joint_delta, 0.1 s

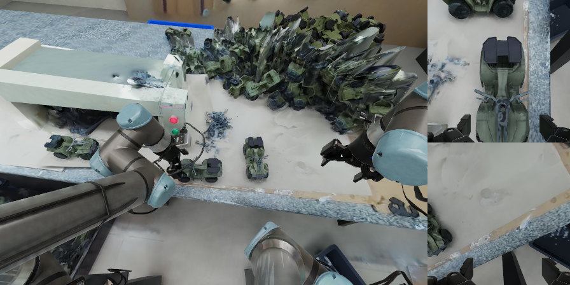R joints 44 -117 125 -98 -90 169, 300 -425 241, 0 0 -100, -58 -81 0, 88. L joints 51 -82 128 -149 -105 -129, 414 45 90, -1 -34 -94, -100 4 -1, 88. Camera 89 -30 753, 54 -5 -84, -5 -100 3

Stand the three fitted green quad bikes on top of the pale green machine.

L501525497483493502500
